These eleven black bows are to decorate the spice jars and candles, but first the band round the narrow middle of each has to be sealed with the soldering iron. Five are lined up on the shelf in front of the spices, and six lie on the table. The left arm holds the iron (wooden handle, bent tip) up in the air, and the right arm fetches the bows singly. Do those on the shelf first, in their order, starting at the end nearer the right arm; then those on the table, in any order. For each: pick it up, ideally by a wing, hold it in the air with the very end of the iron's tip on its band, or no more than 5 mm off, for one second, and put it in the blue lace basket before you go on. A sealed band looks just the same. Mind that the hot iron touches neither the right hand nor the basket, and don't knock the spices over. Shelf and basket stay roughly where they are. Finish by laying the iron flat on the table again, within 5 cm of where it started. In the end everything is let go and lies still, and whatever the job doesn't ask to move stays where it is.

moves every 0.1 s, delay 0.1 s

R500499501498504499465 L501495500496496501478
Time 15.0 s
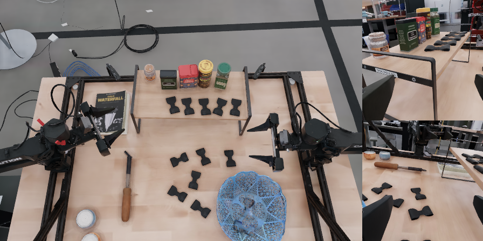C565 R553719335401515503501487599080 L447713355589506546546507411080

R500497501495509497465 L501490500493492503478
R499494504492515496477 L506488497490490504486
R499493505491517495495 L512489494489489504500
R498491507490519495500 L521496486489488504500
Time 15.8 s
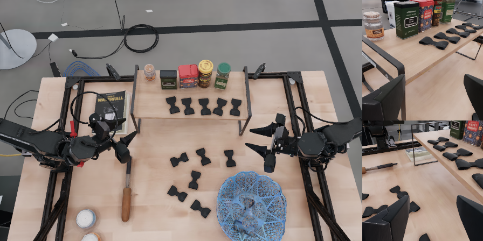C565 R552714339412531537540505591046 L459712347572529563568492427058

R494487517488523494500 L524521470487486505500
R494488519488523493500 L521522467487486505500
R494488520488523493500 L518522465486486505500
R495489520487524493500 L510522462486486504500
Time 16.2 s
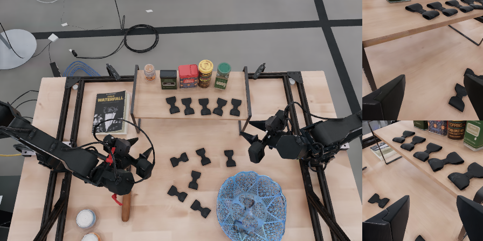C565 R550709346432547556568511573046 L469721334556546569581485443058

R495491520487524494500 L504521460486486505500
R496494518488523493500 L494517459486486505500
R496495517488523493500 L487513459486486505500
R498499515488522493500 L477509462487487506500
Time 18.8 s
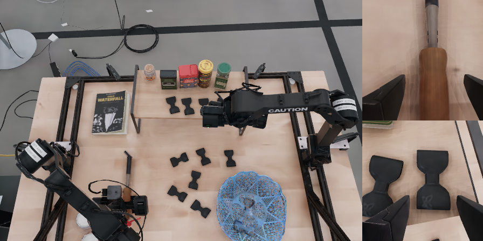C565 R545720363512585551598499479046 L449755298510585552599488501058

R500501500500501500475 L500503501500500500460
R500500500500500500485 L500501501500500500460
R500500500500500500490 L500500500500500500471
R501500500500500500490 L499500501500500500470
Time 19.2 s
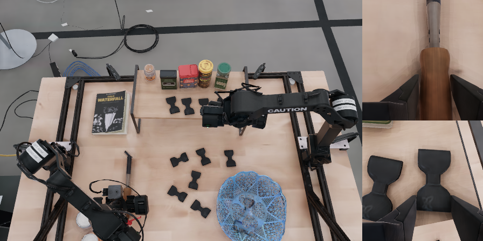C565 R545720363513585551598499478032 L449756299510585552599487501030

R500500500500500500490 L500500501500500500470
L500497500
L500494499
R501501500 L500488500500509501490
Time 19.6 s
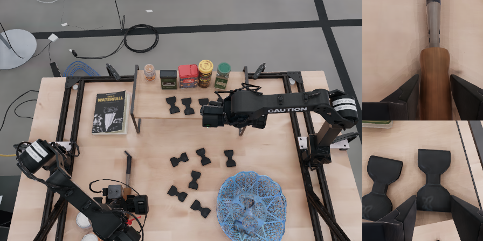C565 R545720363512585551598499478032 L449756299510585552599488501030

L501483501499517502490
L502477502499525502490
L504473504498528502490
R500490497500496500490 L505468508498531502490
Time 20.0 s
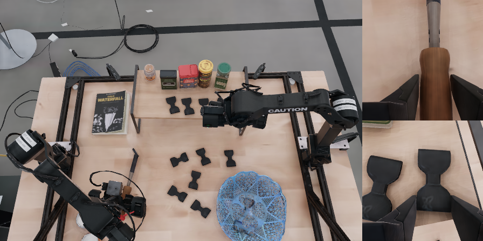C565 R545721363512585551598499478032 L450748299520586547597490477030

R499481495500492500490 L505465510498533502490
R485477481501482500490 L505463512498535502490
R474481468501473500490 L505463513498536502490
R461495455500466501490 L503467514498536503490
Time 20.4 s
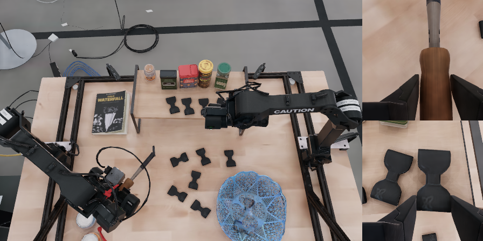C565 R542714358504585552600498495032 L452734304534589531576493436030

R455509451500464500490 L502471514498537503490
R453522450501463500490 L500477514498536503490
R454529452501462500490 L499481514498535502490
R455533455500461501490 L497489513498533502490
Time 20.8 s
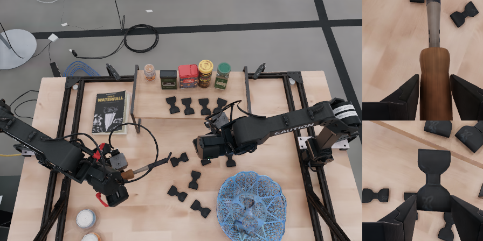C565 R527717342481585549592499538032 L453724309539591512542493409030

R456535456500461500490 L496495511498532502490
R461531463501462500490 L497500507498529502490
R466525468501464500490 L497502504498527502490
R475515477501468500490 L498502501499515501490
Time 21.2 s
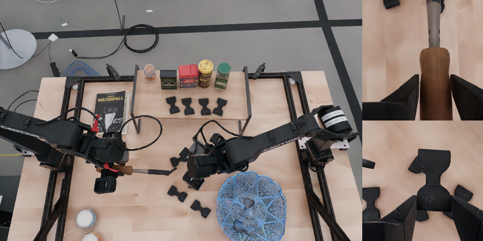C565 R508732323457586528554500584032 L452722313535593489495490401030

R482507483501470500490 L499501500500505500490
R491502492500483501490
R497501497500494500490
hold
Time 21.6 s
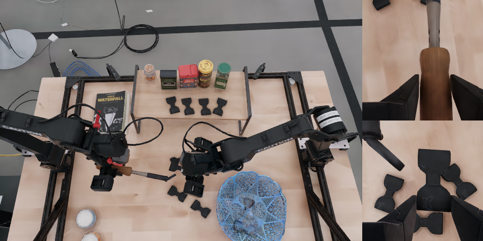C565 R502736318450586512524500597032 L451722313533593485487489401030

hold
hold
hold
R499497495
R498496489
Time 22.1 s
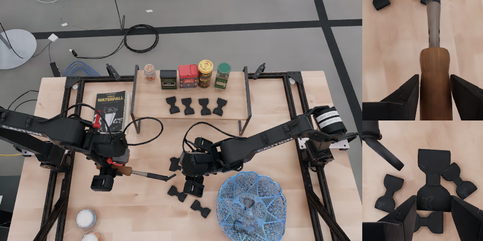C565 R502736318450586513525500597032 L451722313533593485487489401030

R495494484
R493492485
R493491490
R495492494
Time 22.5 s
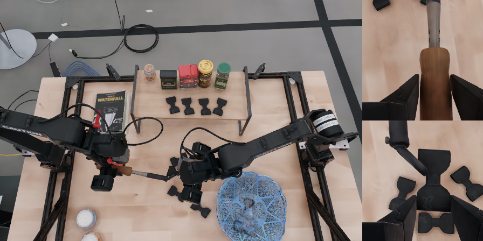C565 R500733313450586513524500597032 L451722313533593485487489401030

R497497498
hold
hold
hold
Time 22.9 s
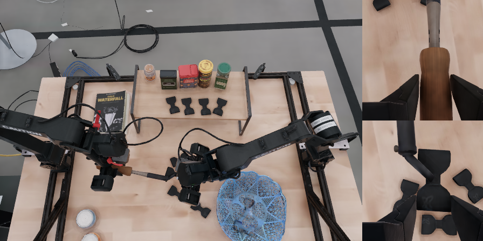C565 R499732312451586513524500597032 L451722313534593485487489401030

hold
hold
hold
hold
hold
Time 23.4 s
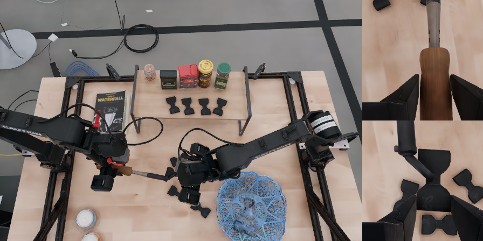C565 R499732312451586513524500597032 L451722313534593485487489401030

hold
hold
hold
hold
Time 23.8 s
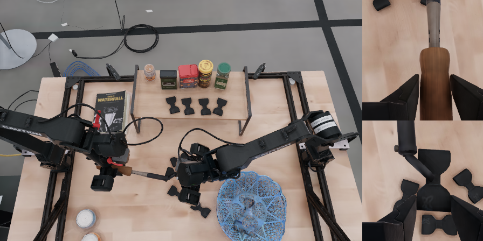C565 R499732312451586513524500597032 L451722313534593485487489401030

hold
hold
R506505503500501501490
R512510506
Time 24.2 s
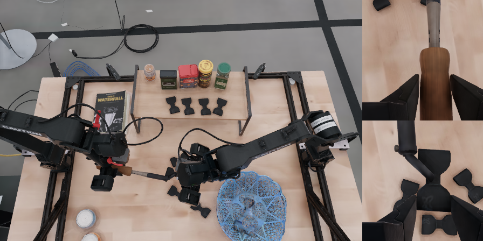C565 R499732311451586513524500597032 L451722313534593485487489401030

R523512493
R531509478
R543502464499503499490
R549498458498506499490
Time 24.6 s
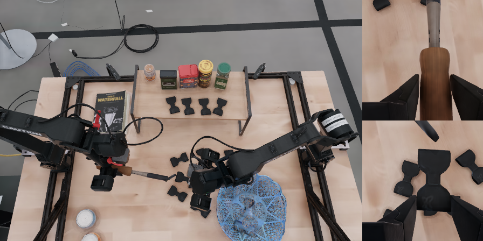C565 R509735307450586514526500597032 L451722313534593485487489401030

R555495459498512498490
R558496464497517497490
R562501470497521496490
R564505475497522496490
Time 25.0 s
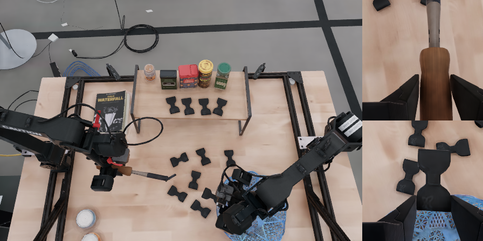C565 R532734291456587521543500590032 L451722313534593485487489401030

R559518483497522496490
R552530489497522496490
R533538496497521496490
R518539499497520496490
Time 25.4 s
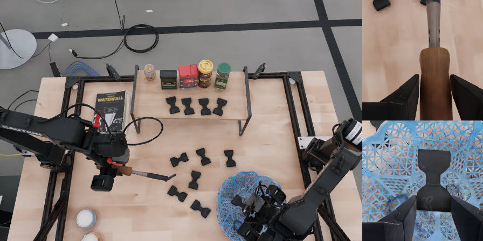C565 R552740285466590529566500575032 L451722313534593485487489401030

R506530502498514497490
R502520502499510498490
R500510502499505499517
R500506501500501500517
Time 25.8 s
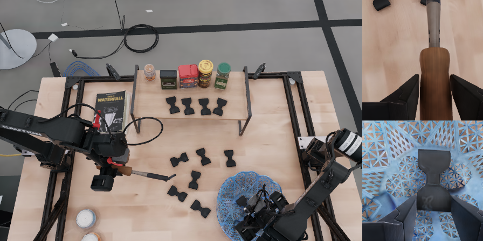C565 R557752286477591533581499559033 L451722313534593485487489401030

R500502500500500500513
hold
hold
hold
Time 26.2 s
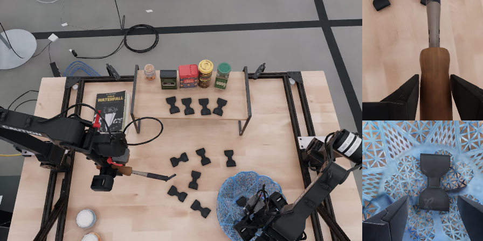C565 R556753285477591533581499558047 L451722313534593485487489401030

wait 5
R500491501500502500500
R499483503500505501500
R494473518500511502500
R489467532499515503500
R484464545500517503500
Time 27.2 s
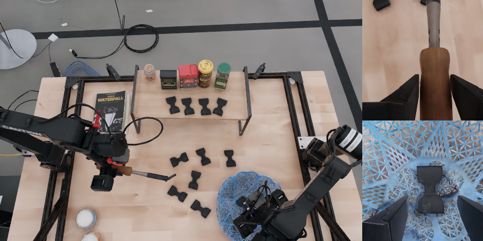C565 R555745290479591535587501550047 L451722313534593485487489401030

R482465550500518504500
R481468553500519504500
R481470554500520504500
R480471554500521504500
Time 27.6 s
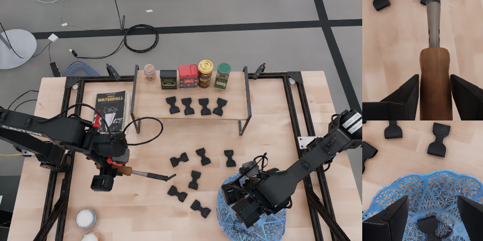C565 R547732309484590540596505526047 L451722313534593485487489401030

R480471555500521504500
R480473556500521505500
R481474556500520505500
R480476556499520504500
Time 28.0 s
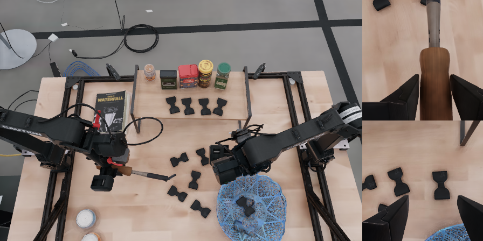C565 R539721330491590543599512497047 L451722313534593485487489401030

R481477557499520503500
R483481552500519504500
R485485546500518504500
R489492532500516503500
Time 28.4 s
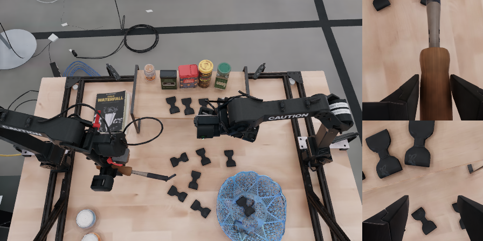C565 R531712352498590544594517471047 L451722313534593485487489401030

R494498522499515502500
R497501509499508502500
R499500503500503501500
hold
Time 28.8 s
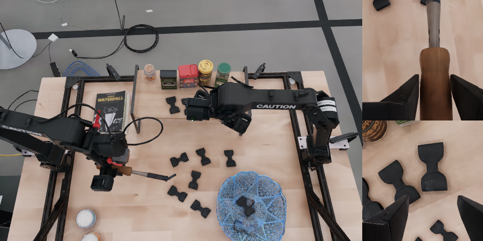C565 R528711359502590543587520455047 L451722313534593485487489401030

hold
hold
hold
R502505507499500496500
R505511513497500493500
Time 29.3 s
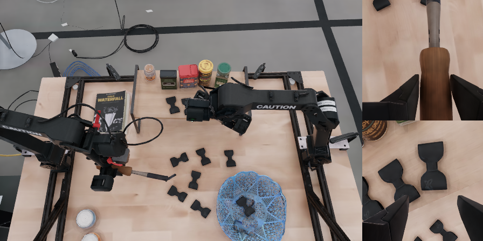C565 R528712360503590544588519455047 L451722313534593485487489401030

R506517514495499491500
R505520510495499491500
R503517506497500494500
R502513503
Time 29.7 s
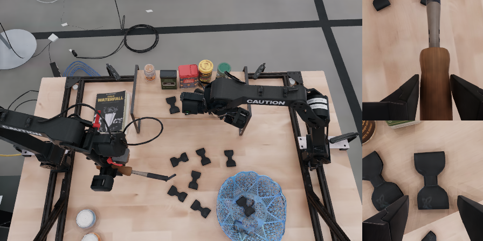C565 R530718364513591538589506455047 L451722313534593485487489401030

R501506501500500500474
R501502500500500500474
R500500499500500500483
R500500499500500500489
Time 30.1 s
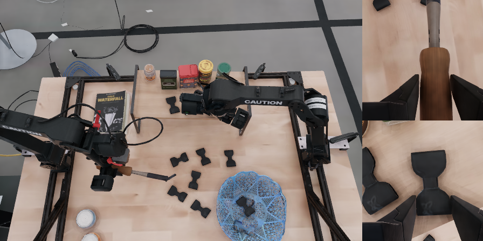C565 R531720365513591538589506455033 L451722313534593485487489401030

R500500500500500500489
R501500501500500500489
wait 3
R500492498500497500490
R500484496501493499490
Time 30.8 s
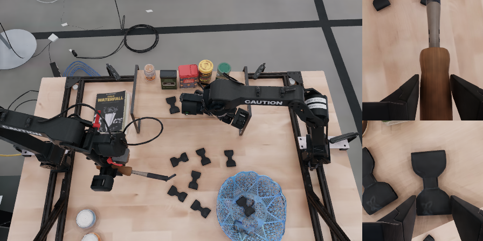C565 R530720365513591538589506455033 L451722313534593485487489401030

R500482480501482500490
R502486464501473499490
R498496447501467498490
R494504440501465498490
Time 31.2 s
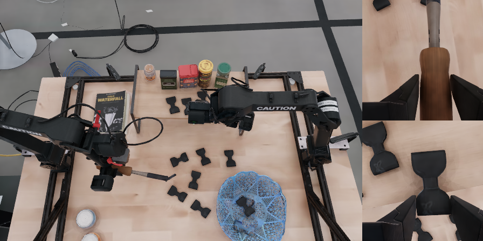C565 R531714355503591541598505481033 L451722313534593485487489401030

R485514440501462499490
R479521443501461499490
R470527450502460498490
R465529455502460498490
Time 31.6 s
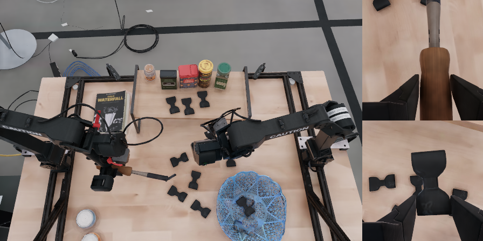C565 R525720332483591538594503534033 L451722313534593485487489401030

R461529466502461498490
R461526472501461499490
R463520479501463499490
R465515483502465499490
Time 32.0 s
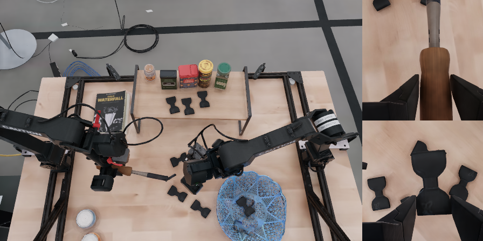C565 R510732318468591525563501578033 L451722313534593485487489401030

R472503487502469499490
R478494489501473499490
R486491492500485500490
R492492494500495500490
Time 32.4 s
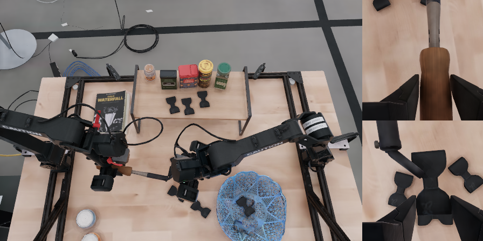C565 R500733313462592511527500596033 L451722313534593485487489401030

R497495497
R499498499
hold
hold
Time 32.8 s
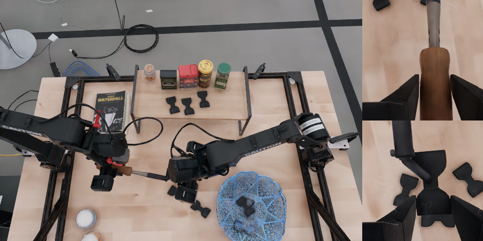C565 R498731312462592510525500597033 L451722313534593485487489401030

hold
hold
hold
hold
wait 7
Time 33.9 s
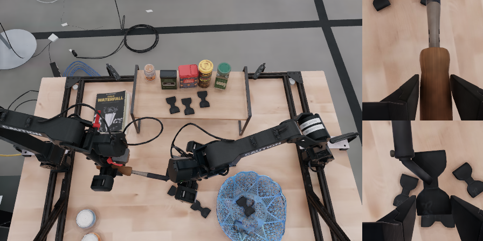C565 R498731312462592510525500597033 L451722313534593485487489401030

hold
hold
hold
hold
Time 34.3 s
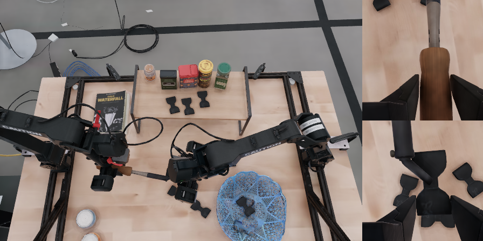C565 R498731312462592510525500597033 L451722313534593485487489401030

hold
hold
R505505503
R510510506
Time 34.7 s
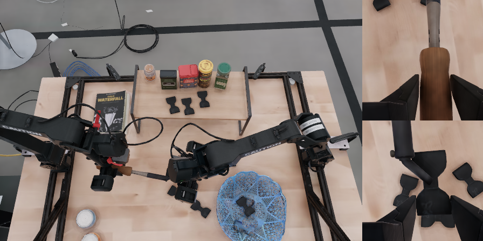C565 R499732312462592510525500597033 L451722313534593485487489401030

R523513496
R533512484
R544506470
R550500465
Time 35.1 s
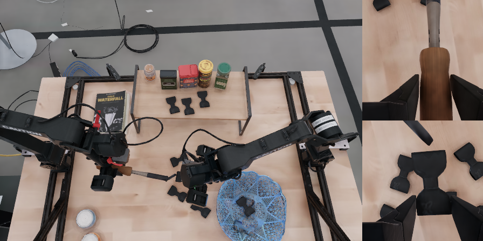C565 R509736309462592510525500597033 L451722313534593485487489401030

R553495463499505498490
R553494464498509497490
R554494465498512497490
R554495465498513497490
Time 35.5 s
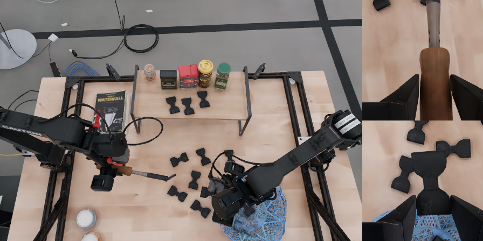C565 R529733295465593512532500595033 L451722313534593485487489401030

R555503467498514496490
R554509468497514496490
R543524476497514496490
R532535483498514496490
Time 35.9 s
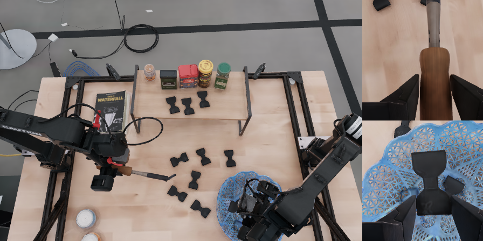C565 R548734283470594516548500588033 L451722313534593485487489401030

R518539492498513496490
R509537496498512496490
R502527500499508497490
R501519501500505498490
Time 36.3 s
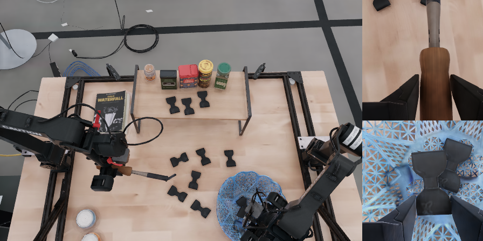C565 R557749279479596519564499577033 L451722313534593485487489401030

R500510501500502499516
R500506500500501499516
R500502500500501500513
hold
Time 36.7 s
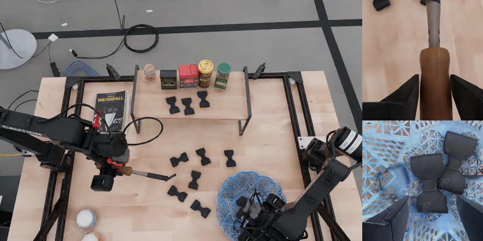C565 R557752279481596520567498574047 L451722313534593485487489401030

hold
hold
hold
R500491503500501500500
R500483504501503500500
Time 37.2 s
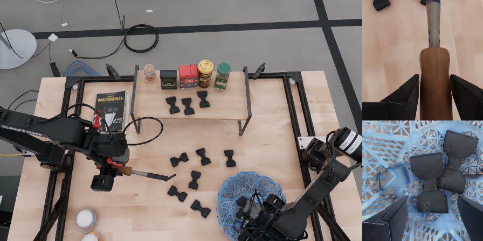C565 R557752279481596520567499574048 L451722313534593485487489401030

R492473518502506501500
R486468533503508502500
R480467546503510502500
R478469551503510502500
